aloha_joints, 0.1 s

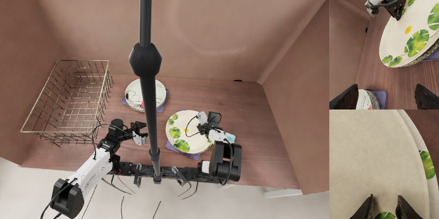R joints -6 75 29 -7 -6 -38, 307 -266 56, 58 4 -81, 44 -85 28, 20. L joints -18 34 10 2 42 72, 193 71 168, 47 -84 -28, -60 -6 -80, 57. Camera -180 -30 964, 54 2 -84, 8 -100 2
[-0.321, 0.599, 0.181, 0.028, 0.733, 1.250, 0.59, -0.108, 1.317, 0.499, -0.130, -0.111, -0.660, 0.21]

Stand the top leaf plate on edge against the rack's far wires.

[-0.404, 0.735, 0.281, -0.062, 0.771, 1.535, 0.52, -0.104, 1.300, 0.495, -0.176, -0.115, -0.653, 0.21]
